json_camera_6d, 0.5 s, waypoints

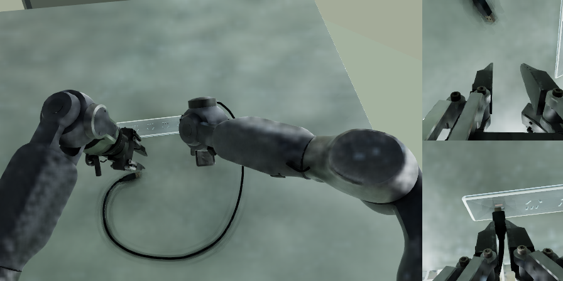R -40 -58 1106, -9 -11 99, -99 11 -8, 13. L -160 49 958, 25 29 92, 13 -95 27, 30. Camera 898, 0 -58 -81
{"right": {"position": [-0.040, -0.058, 1.106], "rotation": [0.103, 0.988, 0.119, -0.991, 0.112, -0.078], "gripper": 0.013}, "left": {"position": [-0.160, 0.049, 0.958], "rotation": [-0.960, -0.053, 0.277, 0.130, -0.954, 0.269], "gripper": 0.030}}

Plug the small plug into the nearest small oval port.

{"right": {"position": [-0.040, -0.052, 1.110], "rotation": [0.097, 0.989, 0.114, -0.991, 0.107, -0.082], "gripper": 0.000}, "left": {"position": [-0.160, 0.048, 0.958], "rotation": [-0.960, -0.062, 0.274, 0.139, -0.953, 0.268], "gripper": 0.030}}
